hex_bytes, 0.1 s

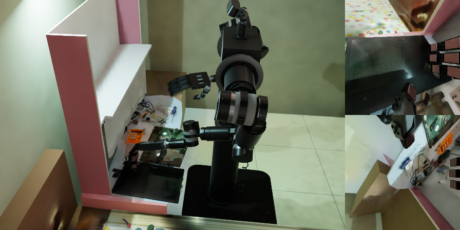R 121 1184 1976, -40 67 -62, -88 -9 46, 117, tips -36 86 166, 67 209 226, 63 236 201, 63 256 169. L -129 1305 1405, -18 82 55, 85 -15 51, 88, tips -29 -95 161, 6 -186 191, -4 -212 168, -4 -230 138. Camera 1361, 0 56 83, 100 0 0

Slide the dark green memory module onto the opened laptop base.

8008008008008008000048008008008008008008008008008008008007F27FB80D80080080046C800800800800800800800800800800800800
